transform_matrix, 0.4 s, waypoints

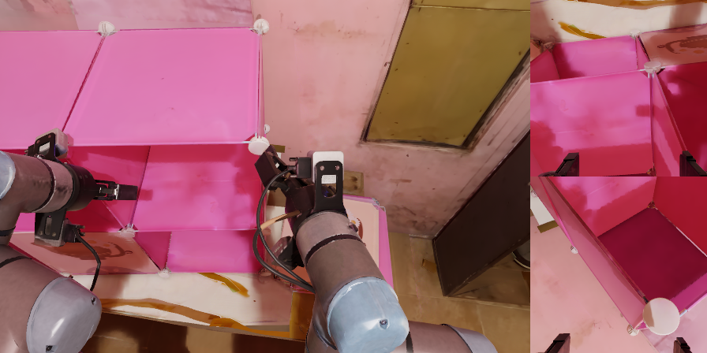R 415 -38 726, 89 30 -34, -3 79 61, 88. L 378 309 619, 48 -1 -88, 0 100 -1, 88. Camera 85 -34 1187, 53 6 -84, 11 -99 0
right matrix: -0.458 -0.034 0.888 0.415 0.532 0.790 0.304 -0.038 -0.713 0.612 -0.344 0.726; gripper: 0.088
left matrix: -0.877 0.004 0.480 0.378 0.001 1.000 -0.007 0.309 -0.480 -0.006 -0.877 0.619; gripper: 0.088

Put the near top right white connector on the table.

right matrix: -0.455 -0.091 0.886 0.395 0.604 0.699 0.383 -0.002 -0.654 0.709 -0.263 0.739
